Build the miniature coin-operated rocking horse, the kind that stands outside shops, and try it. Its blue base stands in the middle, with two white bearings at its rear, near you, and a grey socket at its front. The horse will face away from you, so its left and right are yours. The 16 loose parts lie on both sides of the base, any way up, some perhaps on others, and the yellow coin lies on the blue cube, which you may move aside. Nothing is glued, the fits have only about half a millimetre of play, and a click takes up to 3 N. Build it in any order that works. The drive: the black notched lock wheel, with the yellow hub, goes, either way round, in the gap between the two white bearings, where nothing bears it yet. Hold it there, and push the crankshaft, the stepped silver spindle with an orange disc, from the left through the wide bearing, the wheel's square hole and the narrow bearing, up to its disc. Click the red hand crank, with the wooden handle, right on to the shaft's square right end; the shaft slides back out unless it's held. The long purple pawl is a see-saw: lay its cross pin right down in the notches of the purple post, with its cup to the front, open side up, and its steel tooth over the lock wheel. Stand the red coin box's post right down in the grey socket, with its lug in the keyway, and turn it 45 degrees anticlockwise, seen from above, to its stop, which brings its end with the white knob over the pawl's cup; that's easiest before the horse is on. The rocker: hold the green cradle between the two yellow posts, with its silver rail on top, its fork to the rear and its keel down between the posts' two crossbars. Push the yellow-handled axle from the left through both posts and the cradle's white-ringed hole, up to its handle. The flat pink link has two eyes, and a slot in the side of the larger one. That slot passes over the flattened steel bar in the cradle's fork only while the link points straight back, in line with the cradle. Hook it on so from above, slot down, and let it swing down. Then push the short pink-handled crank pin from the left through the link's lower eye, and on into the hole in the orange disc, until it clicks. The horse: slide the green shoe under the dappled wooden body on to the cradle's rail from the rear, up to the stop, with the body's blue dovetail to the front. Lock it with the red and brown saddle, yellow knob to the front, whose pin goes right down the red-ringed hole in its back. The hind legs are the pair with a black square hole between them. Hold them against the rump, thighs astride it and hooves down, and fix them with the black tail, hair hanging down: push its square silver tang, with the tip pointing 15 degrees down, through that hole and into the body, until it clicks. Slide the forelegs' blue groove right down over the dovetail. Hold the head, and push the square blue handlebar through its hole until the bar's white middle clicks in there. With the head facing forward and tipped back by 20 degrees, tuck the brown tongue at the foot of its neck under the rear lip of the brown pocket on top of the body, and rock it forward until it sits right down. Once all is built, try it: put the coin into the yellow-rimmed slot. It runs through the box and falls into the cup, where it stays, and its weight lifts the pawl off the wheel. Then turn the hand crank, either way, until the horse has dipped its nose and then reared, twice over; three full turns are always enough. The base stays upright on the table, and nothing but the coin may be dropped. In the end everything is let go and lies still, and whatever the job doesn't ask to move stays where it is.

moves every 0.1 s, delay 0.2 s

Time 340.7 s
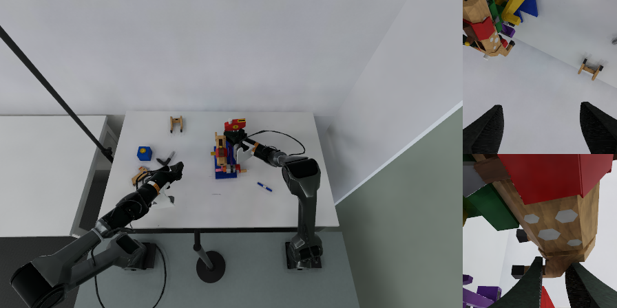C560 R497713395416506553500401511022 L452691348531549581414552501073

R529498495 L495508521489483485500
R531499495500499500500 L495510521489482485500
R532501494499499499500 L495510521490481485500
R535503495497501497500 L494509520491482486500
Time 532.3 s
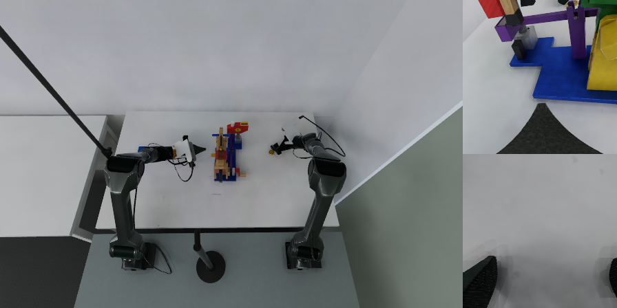C560 R562743405466579551581497558093 L474733389585540535528523407000

R508503502501501497500
R505503501
R503503500
R502503500
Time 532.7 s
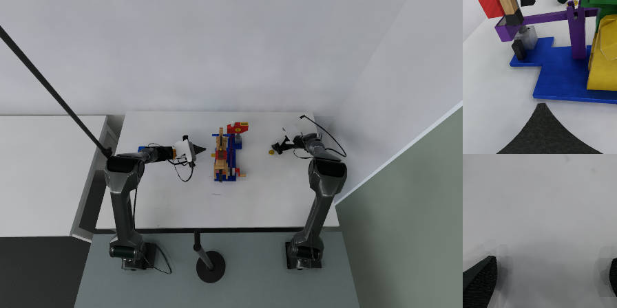C560 R563742406468579552582495558093 L474733389585540535528523407000

R502504500
R502503500
R501496500499500500500
R500489500499501501500
R499485500496506505500
R496481500494510509500
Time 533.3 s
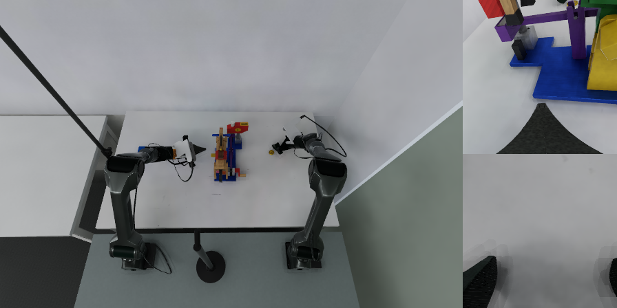C560 R564742406469579552582495557093 L474733389585540535528523407000

R492481500491514513460
R489480500491516515460
R487480500490517515460
R487481500490518515479
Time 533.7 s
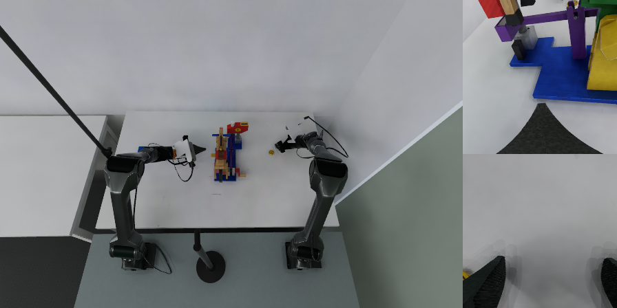C560 R566742405471582549589505545060 L474733389585540535528523407000

R487482500490518515492
R486483499490518515500
R485483499490517514500
R485483500490518513500
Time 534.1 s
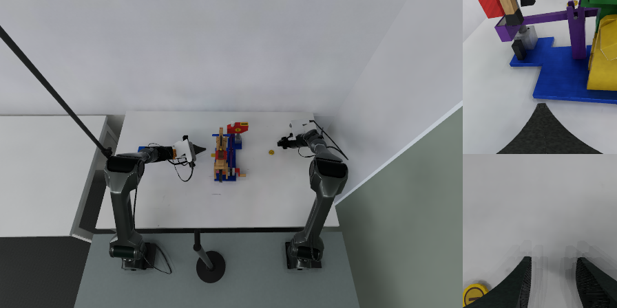C560 R566741404470584545595521523039 L474733389585540535528523407000

R485484500490518512500
R486484500490518512500
R486485500490518512500
R486485500489518511500
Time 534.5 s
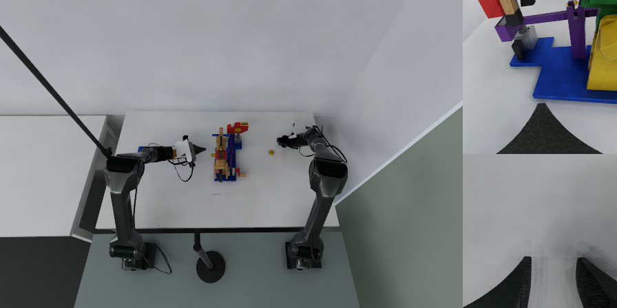C560 R565740403470586541594533499039 L474733389585540535528523407000

R486486500489518510500
R486488499488519509500
R487491498488519509500
R487492498487519508500
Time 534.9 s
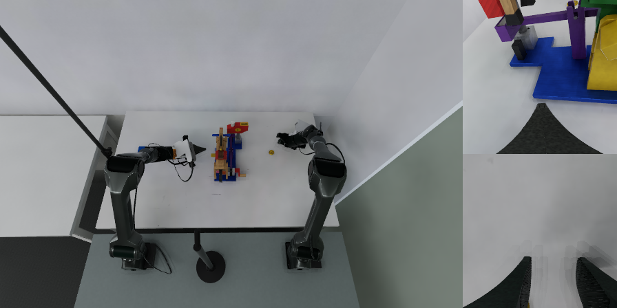C560 R564739403471588537588540474039 L474733389585540535528523407000

R487493498487519507500
R487493498487519506500
R488494497487519504500
R489494497486519503500
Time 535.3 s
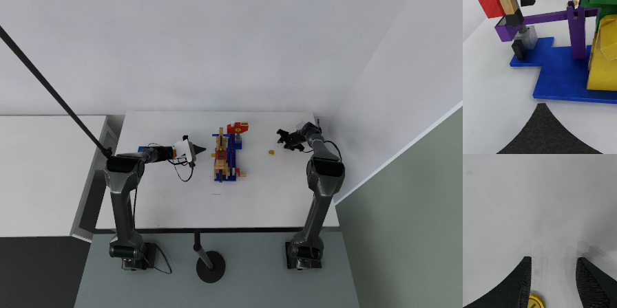C560 R564739402473591530577540449039 L474733389585540535528523407000

R490494497486520502500
R491495496487520501500
R491495496487521500500
R491494496488521500500
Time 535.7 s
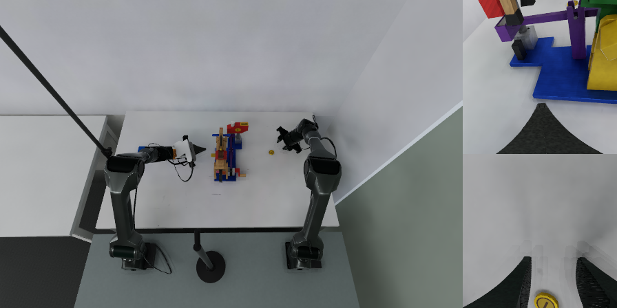C560 R563740401477595522562532428039 L474733389585540535528523407000

R490494495488521500500
R490494493489521499500
R489494492489521499500
R488495491489522499500
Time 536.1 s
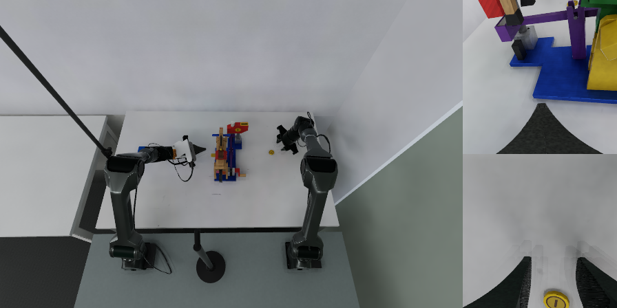C560 R562741400482597515543521412039 L474733389585540535528523407000

R486495490489522499500
R485495489489521500500
R487494491492515499500
R488494491493512499500
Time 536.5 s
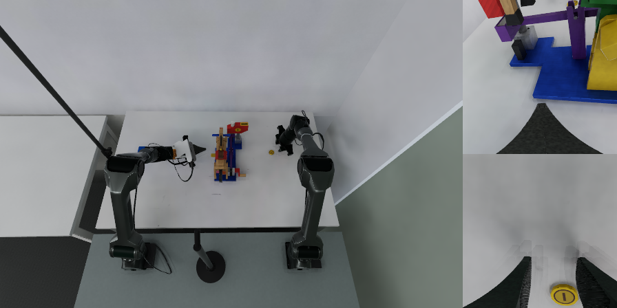C560 R560741398485599508520511403039 L474733389585540535528523407000

R489494491494511499500
R489494491493511499500
R490494492494508499500
R490494491494508499500
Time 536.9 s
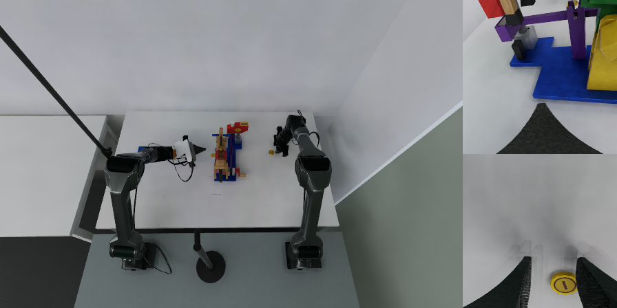C560 R558742397485599505507506400039 L474733389585540535528523407000

R490494491494509499500
R490494491494509498500
R492494492495506498500
R493494494496502498500
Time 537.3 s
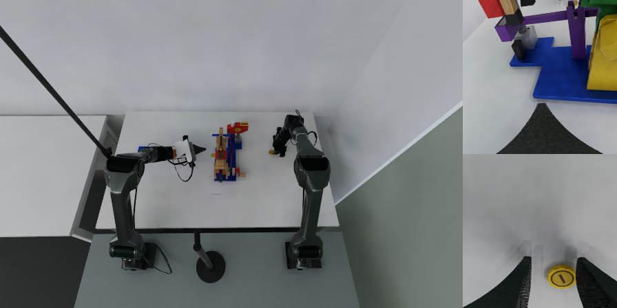C560 R556742395486599502496502400039 L474733389585540535528523407000

R495493495497500499500
R495493495
R496493495
R496493495
